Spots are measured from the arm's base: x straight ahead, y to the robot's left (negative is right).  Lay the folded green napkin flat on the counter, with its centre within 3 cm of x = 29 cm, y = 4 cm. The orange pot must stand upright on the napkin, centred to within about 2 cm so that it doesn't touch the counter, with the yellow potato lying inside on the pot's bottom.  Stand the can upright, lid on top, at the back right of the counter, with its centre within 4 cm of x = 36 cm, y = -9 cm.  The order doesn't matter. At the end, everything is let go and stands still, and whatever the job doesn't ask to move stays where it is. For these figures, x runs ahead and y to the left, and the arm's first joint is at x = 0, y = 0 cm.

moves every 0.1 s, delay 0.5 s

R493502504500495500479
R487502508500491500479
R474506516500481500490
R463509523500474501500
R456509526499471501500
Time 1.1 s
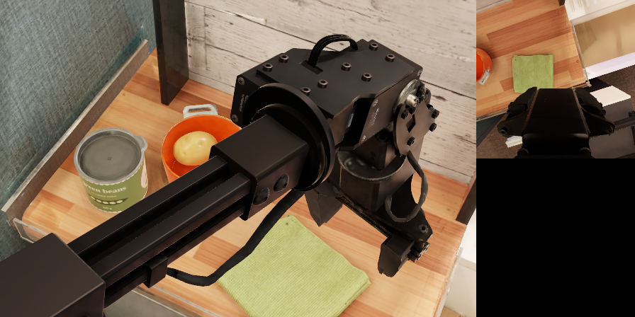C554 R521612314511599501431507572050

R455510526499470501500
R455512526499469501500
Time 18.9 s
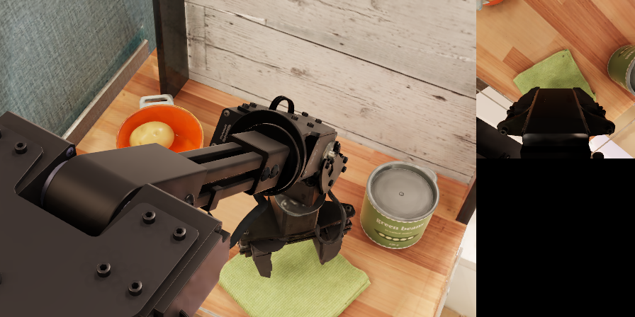C554 R511641321505600503403506478043

hold
R501500498
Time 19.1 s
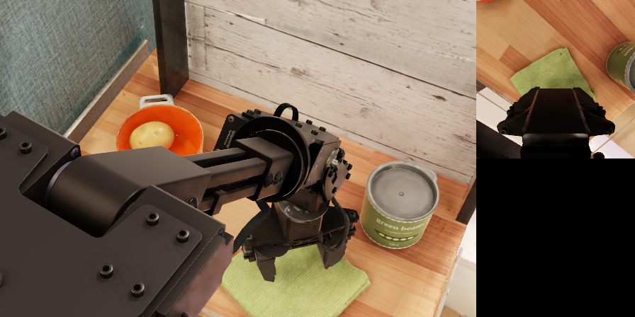C554 R512642321506600503403506478043

hold
hold
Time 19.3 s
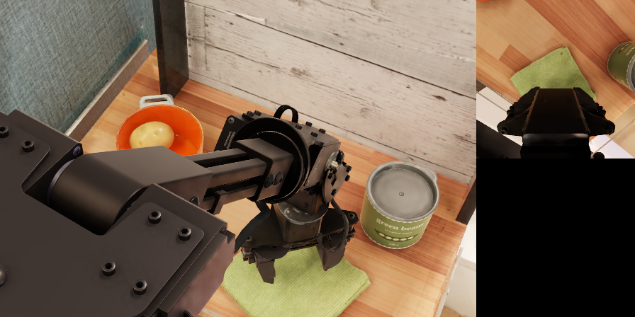C554 R512642321505600503403506478043

hold
R499506500
R498513499
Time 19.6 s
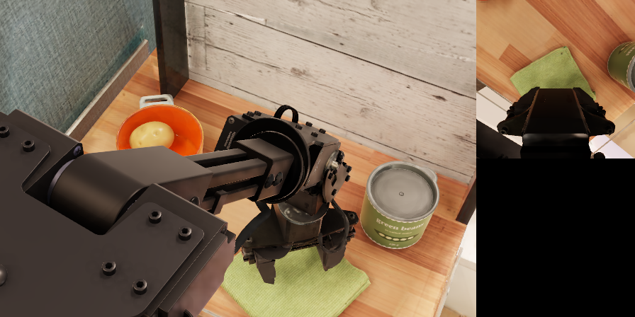C554 R512642321506600503403506478043

R497515500
R497515500
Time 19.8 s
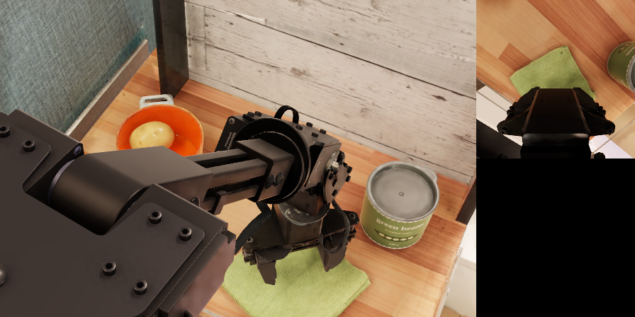C554 R512642320506600503403506477043

R498510500
R498506500
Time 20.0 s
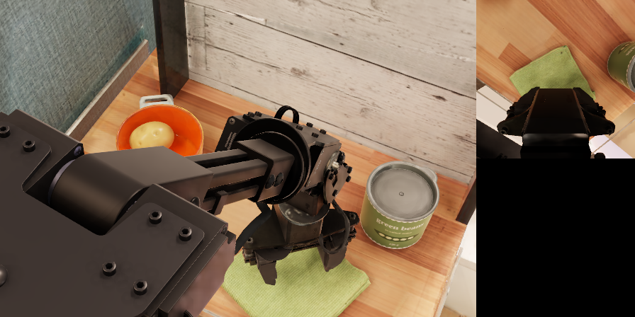C554 R512643320506600503403506477043

R495503507
R491503513
